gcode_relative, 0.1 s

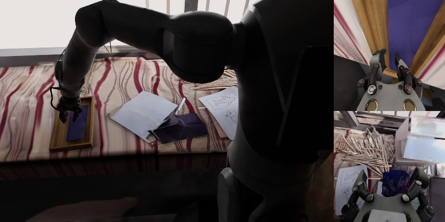R 455 -238 215, 79 13 -59, 17 -99 0, 121. L 293 703 36, -2 28 -96, 10 -95 -28, 23. Camera -444 343 795, 71 -5 -71, -7 -100 0

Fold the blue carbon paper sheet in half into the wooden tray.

T2 G91 G1 X1.0 Y0.1 Z8.9 A-0.1 B-0.1 C0.0 S32.7
